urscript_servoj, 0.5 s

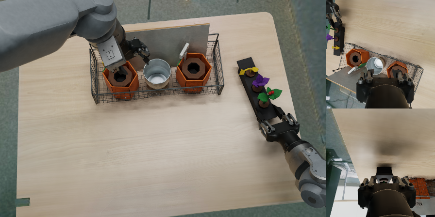R joints -37 30 -67 95 -116 -26 -33, 432 -280 27, 83 17 -53, -19 98 0, 46. L joints -30 -64 102 -78 -1 -24 38, 534 67 163, 3 -26 -97, -24 94 -26, 58. Camera 100 46 1077, 33 -4 -94, -11 -99 0
servoj([-0.6379, 0.5164, -1.1780, 1.6583, -2.0210, -0.4545, -0.5799]) # right
rq_move(140) # right
servoj([-0.5248, -1.1210, 1.7724, -1.3689, -0.0227, -0.4163, 0.6594]) # left
rq_move(110) # left

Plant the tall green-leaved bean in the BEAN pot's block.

rq_move(206) # right
servoj([-0.4203, -1.0756, 1.6549, -1.3848, -0.2699, -0.2446, 0.6578]) # left
rq_move(147) # left
